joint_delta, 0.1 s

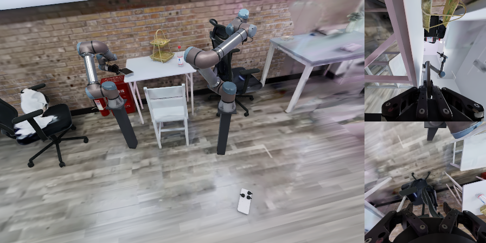R joints 44 -127 110 -95 -70 -41, 377 -601 1092, 50 -1 -87, 0 100 -1, 88. L joints 111 -45 82 -37 -142 -90, 446 632 800, -30 -95 0, 0 0 100, 12. Camera -1279 -377 1671, 72 15 -68, 14 -99 -7

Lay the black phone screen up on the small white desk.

L497507506497495505488
